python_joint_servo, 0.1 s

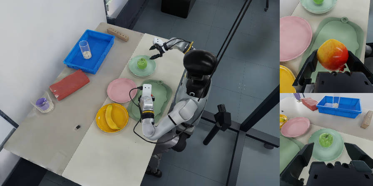R joints -13 -58 -18 -5 32 52 42, 332 -279 128, 75 33 -57, 38 -92 -3, 81. L joints -46 52 -47 -28 -57 55 -12, 240 6 70, 21 -64 -74, -95 -31 1, 61. Camera 11 642 1147, 22 -50 -84, -92 -40 0
right.servo_j([-0.224, -1.018, -0.317, -0.083, 0.555, 0.915, 0.730])
right.gripper.move(0.081)
left.servo_j([-0.800, 0.901, -0.817, -0.497, -0.991, 0.961, -0.215])
left.gripper.move(0.061)

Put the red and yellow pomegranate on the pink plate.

right.gripper.move(0.082)
left.servo_j([-0.831, 0.901, -0.792, -0.476, -1.022, 0.978, -0.236])
left.gripper.move(0.033)
